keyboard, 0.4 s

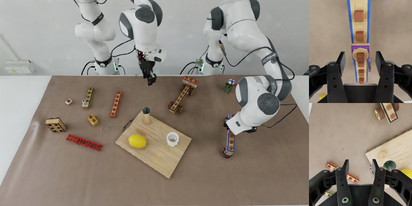R -30 661 624, 0 100 5, 46 5 -89, 50. L 399 794 421, 9 97 24, -95 1 32, 53. Camera 897, 0 81 59, 100 -1 0

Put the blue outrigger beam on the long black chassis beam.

R> a109 s17 e18 j1
